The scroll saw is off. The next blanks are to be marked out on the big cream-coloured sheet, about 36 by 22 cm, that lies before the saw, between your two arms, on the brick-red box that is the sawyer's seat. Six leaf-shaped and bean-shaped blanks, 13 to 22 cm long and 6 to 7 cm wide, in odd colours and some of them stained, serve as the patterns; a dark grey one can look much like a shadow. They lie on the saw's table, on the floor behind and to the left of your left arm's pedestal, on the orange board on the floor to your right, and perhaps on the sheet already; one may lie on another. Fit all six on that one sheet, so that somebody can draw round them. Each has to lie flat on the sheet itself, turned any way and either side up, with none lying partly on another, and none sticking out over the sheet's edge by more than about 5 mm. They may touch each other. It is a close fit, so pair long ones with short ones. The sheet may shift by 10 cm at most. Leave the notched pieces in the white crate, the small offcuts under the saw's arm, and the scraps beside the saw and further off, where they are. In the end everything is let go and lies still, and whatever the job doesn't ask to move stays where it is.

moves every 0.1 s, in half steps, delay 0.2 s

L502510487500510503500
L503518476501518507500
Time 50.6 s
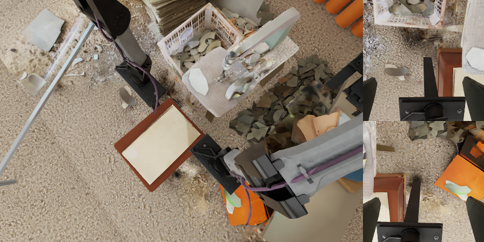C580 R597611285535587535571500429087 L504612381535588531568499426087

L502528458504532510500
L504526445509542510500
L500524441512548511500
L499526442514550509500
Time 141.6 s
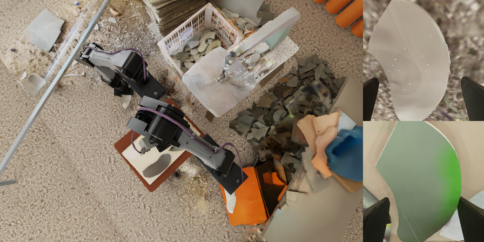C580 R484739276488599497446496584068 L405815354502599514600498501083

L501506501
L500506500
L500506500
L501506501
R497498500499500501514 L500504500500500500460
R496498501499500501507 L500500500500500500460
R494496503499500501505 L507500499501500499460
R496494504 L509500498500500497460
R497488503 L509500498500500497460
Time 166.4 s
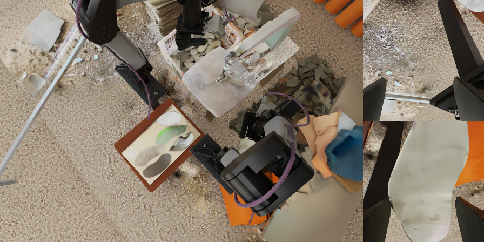C580 R570695268506599509596497471065 L503662355508599493487494401068

R504486529513492499490 L512482516509496495500
R503488524511494498490 L509486513507496496500
R502492517507496499490 L505492509
R500496508 L503496503
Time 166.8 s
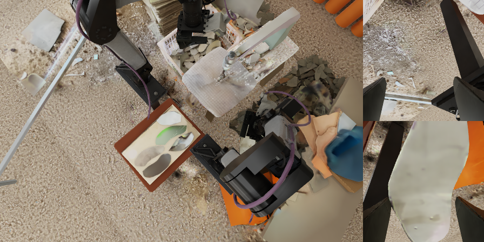C580 R570694270506599512596498473065 L504661356510599495488497401068

R501498504
hold
hold
hold
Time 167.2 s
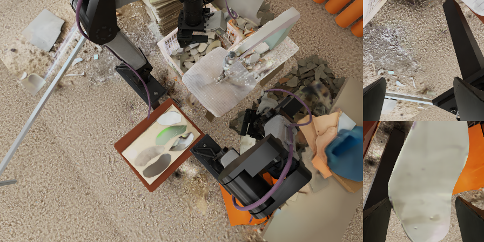C580 R570694271506599514597498474065 L504660357510599497490498401068

hold
R493492507500490500490
R484482515500480497490
R473468527503466495490
R467458535505460493490
R461458535505456493490
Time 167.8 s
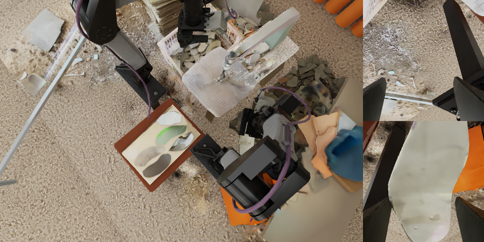C580 R568692273504599514598499482065 L504660357510599497490498401068

R458460535503454492490
R452468530503454492490
R450474528500454492490
R450480526500456492490
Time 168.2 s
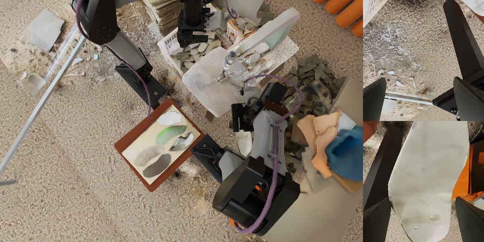C580 R560685279502599517600497509065 L504660357510599497490498401068

R449482524499456490490
R449486524499458490490
R448488526498458489490
R445490525498460489490
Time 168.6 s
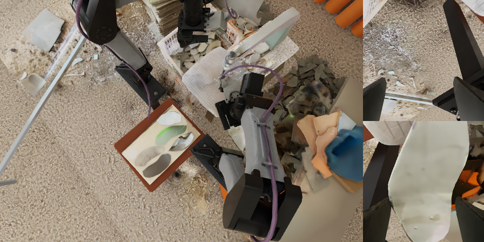C580 R548682283498598518592495538065 L504660357510599497490498401068

R443496524495460488490
R442500520493462490490
R442502520495462488490
R441504518495462488490
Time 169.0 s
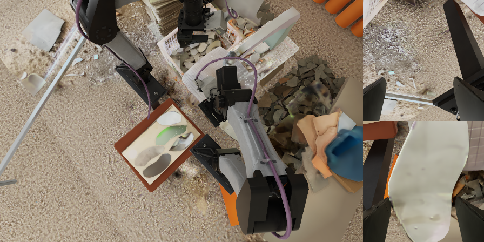C580 R537679288495598517577493564065 L504660357510599497490498401068

R438506518496460487490
R435508515498460489490
R433510515499458490490
R430514509499458490490
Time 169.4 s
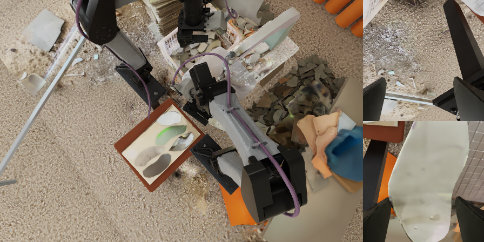C580 R524679290494599512557493582065 L504660357510599497490498401068

R429518502499456490490
R456516502499470490490
R458520495500472492490
R451524487502470490490
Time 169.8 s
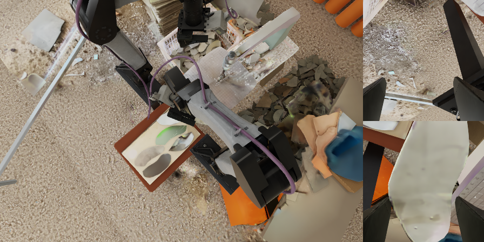C580 R511681290494599509534494594065 L504660357510599497490498401068

R453524486500472492490
R454528479500474492490
R450534477500472494490
R449536473500472494490
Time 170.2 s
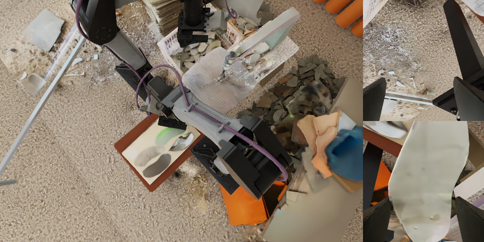C580 R502684287494600507517494598065 L504660357510599497490498401068

R451540469499474493490
R449542465499474493490
R445544463499472496490
R447546459499474496490
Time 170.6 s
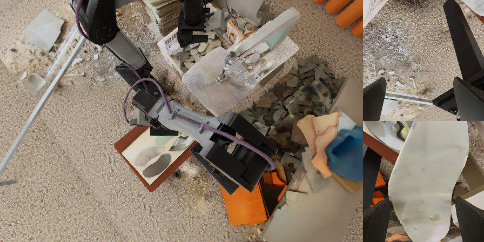C580 R492689281494600505498495600065 L504660357510599497490498401068

R447548459499474496490
R448550458499474496490
R468538470499482496490
R468538467497482497490
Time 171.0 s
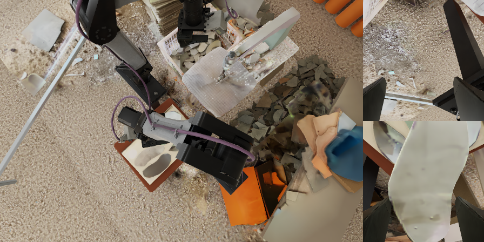C580 R482695274494600504480495598065 L504660357510599497490498401068

R459544464497480497490
R450552453496474498490
R468544464496480496490
R469542463496480496490
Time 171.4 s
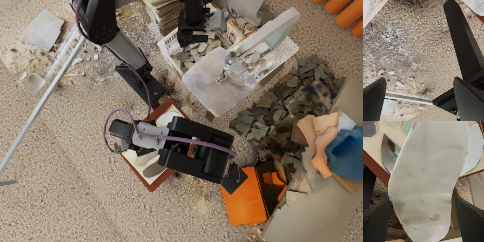C580 R474701268493600502468496595065 L504660357510599497490498401068

R461546462497478497490
R452554452497474500490
R472546463497480497490
R474546462497480497490
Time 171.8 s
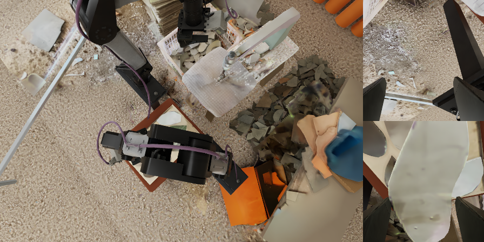C580 R466707261493600500456497590065 L504660357510599497490498401068

R467550460497478497490
R459554454497474497490
R472548463497480497490
R479542471497482497490
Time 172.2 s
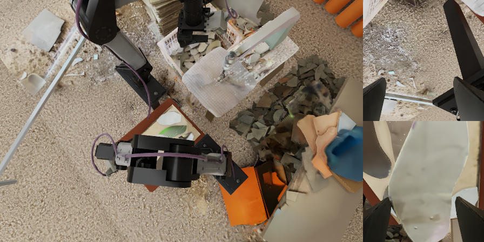C580 R458712254492600498445497583065 L504660357510599497490498401068

R483540475499484499490
R484538476500486497490
R491538478499488496490
R494534484499490496490
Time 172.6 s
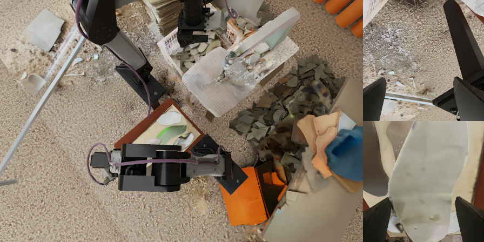C580 R453717248491600496436497577065 L504660357510599497490498401068

R498532489499492496490
R498528489499492496490
R501528489500494497490
R501528489500494497490
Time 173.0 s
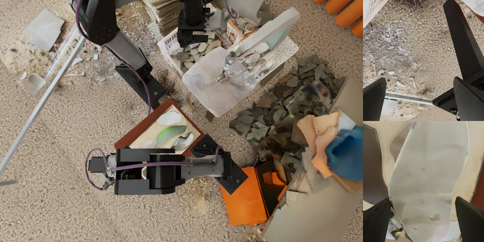C580 R450720246492600495432498573065 L504660357510599497490498401068

R502530490499494496490
R505528493500496494490
R509524498
R511522501
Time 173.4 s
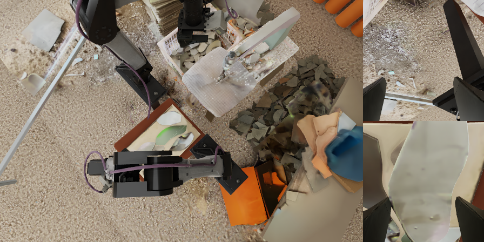C580 R448721244491599495430497571065 L504660357510599497490498401068

R513520502
R514520501
R515520502
R513518502
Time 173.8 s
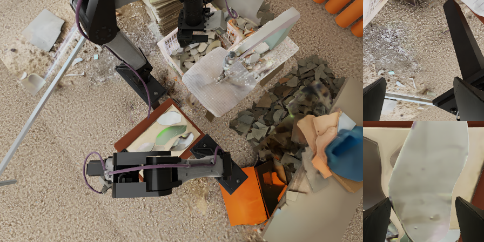C580 R447721243491599495429497571065 L504660357510599497490498401068

R508510500
R504504502
hold
hold
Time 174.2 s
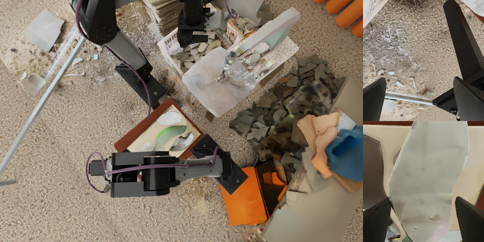C580 R449724243494600495429499571065 L504660357510599497490498401068

R497510524500500503490
R490518546500500506490
R501530569
R514540587
R520540582502498496490
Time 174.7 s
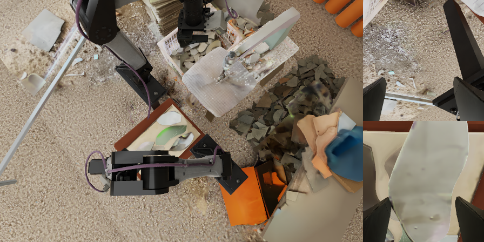C580 R446725246490599495428496570065 L504660357510599497490498401068

R523536568500496494490
R521532554500496494490
R517526546
R513522542
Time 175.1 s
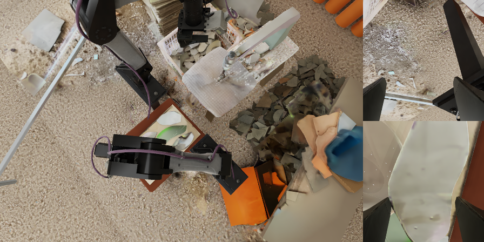C580 R448731258491600495429497570065 L504660357510599497490498401068

R508516536499500499490
R508514530
R506512527
R502512520
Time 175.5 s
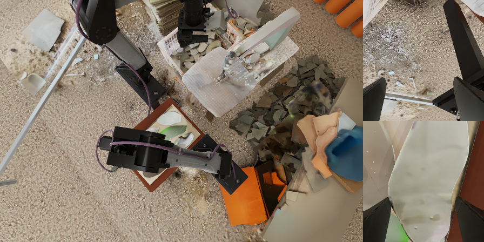C580 R451735263493600496428498569065 L504660357510599497490498401068

R496514514
R497512511
R498510510
R497510508
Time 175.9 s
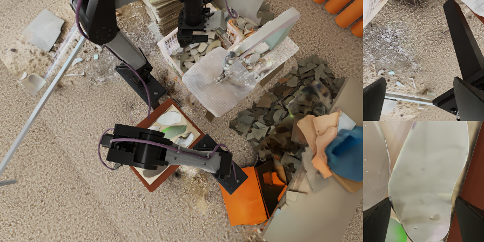C580 R452737265494600495427499569065 L504660357510599497490498401068

R495506510
R497504508
R498500510
R498500510
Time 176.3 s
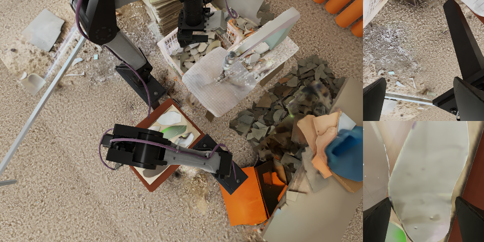C580 R452739265494600495427499569065 L504660357510599497490498401068

R498500510
R498502510
R500502508
R500500506
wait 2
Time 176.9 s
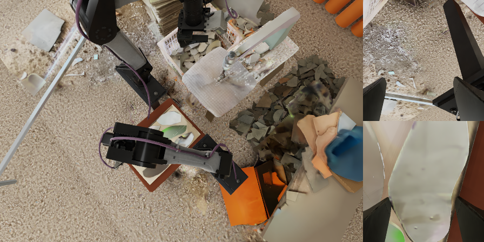C580 R451739266493600495428499569065 L504660357510599497490498401068

hold
hold
R500498500501500499514
R499498501501500499507
R497494500500500500505
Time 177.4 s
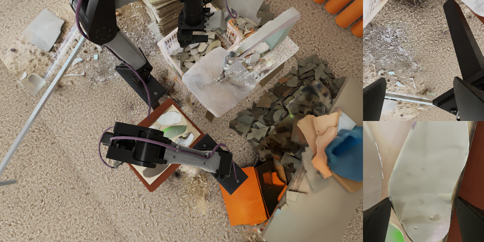C580 R451739266493600495428499570065 L504660357510599497490498401068

R497494500
R500488500
R500482500
R500460500
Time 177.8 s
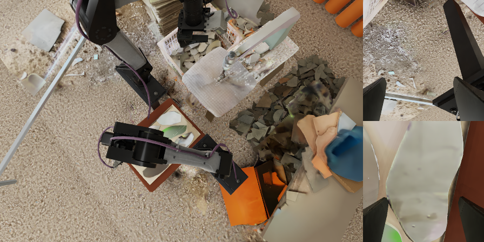C580 R450738266492600495428498570071 L504660357510599497490498401068

R496440501
R514418512503512506500
R529400520502526509500
R559394527500540506500
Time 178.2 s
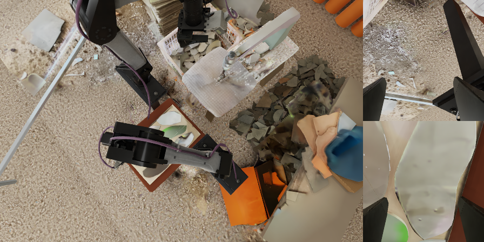C580 R453736266496600494428501570071 L504660357510599497490498401068

R578394530498548504500
R588396526498552504500
R588398523498552504500
R587402519498554504500
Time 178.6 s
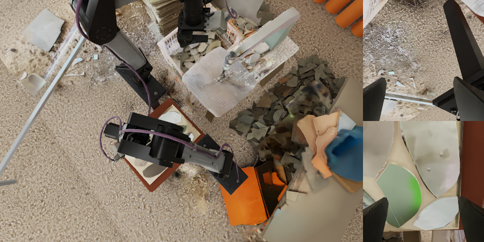C580 R462721271494600495442500581071 L504660357510599497490498401067

R587406519498554504500
R588410520498554504500
R588414523500554503500
R586420524501552504500
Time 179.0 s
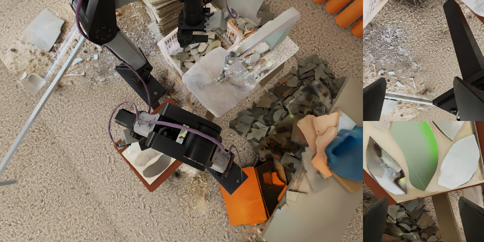C580 R477706276492600496466501594071 L504660357510599497490498401067

R586426527501552504500
R586432527501550504500
R585436529501550504500
R584438527501550504500
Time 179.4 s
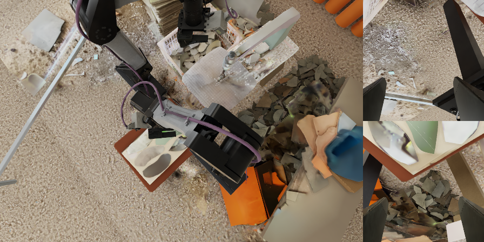C580 R491693282491600498494501600071 L504660357510599497490498401067

R584440527501548504500
R579438528503548503500
R573434534505548506500
R569430541508548506500
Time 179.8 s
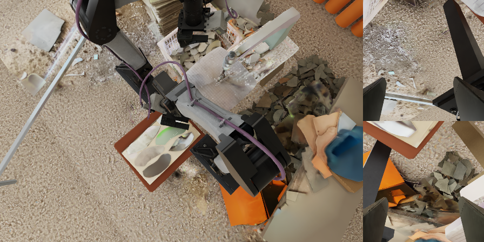C580 R507683287492600499522503597071 L504660357510599497490498401067

R570428542511546506500
R542448526510530505500
R516468515510514505500
R500482503507504505500
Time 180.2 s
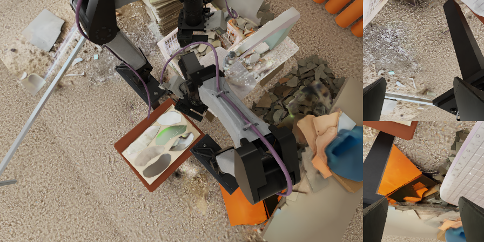C580 R520674293491600502548503588071 L504660357510599497490498401067

R497484500505502503500
R497484500505502503500
R497484500505502503500
R496486501505502503500
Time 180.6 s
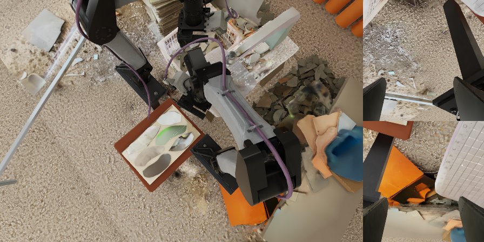C580 R521673294491600503550502586071 L504660357510599497490498401067

R497492503
R497496500
hold
hold
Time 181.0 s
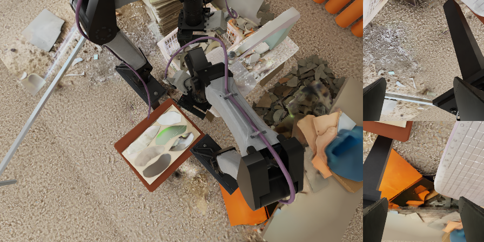C580 R521671294490599505551501586071 L504660357510599497490498401067

hold
hold
hold
hold
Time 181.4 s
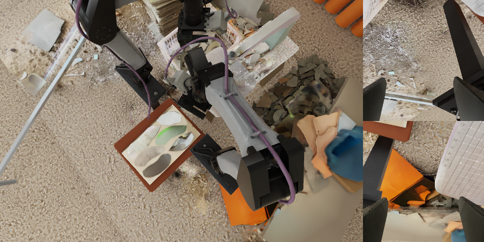C580 R521671294490599505551501586071 L504660357510599497490498401067

hold
hold
hold
hold
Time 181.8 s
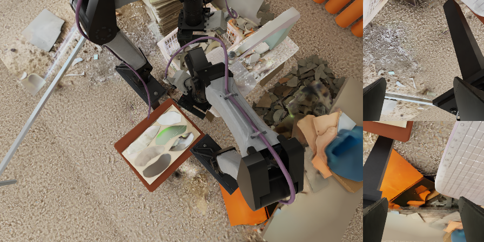C580 R521671294490599505551501586071 L504660357510599497490498401067

hold
hold
hold
hold
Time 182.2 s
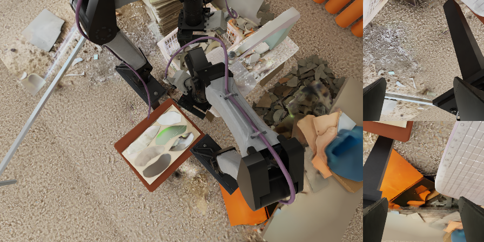C580 R521671294490599505551501586071 L504660357510599497490498401067

done
